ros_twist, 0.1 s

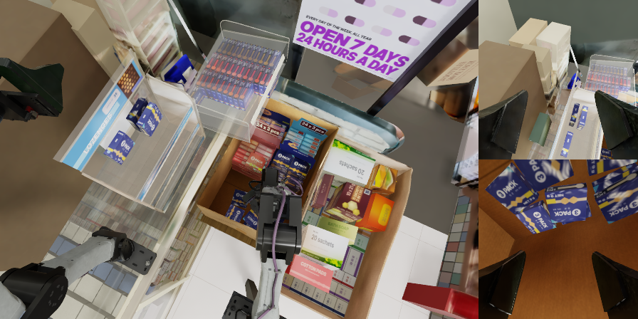R 304 -87 152, 0 4 -100, -43 -90 -4, 87. L 256 315 875, 94 33 -8, 34 -94 0, 87. Camera 159 -87 1228, 27 13 -95, 43 -90 0

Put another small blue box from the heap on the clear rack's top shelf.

right_twist: {linear: {x: 0.000, y: -0.005, z: -0.018}, angular: {x: 0.00, y: 0.00, z: 0.00}}
right_gripper: {position: 0.087}
left_twist: {linear: {x: 0.000, y: 0.000, z: 0.000}, angular: {x: 0.00, y: 0.00, z: 0.00}}
left_gripper: {position: 0.087}
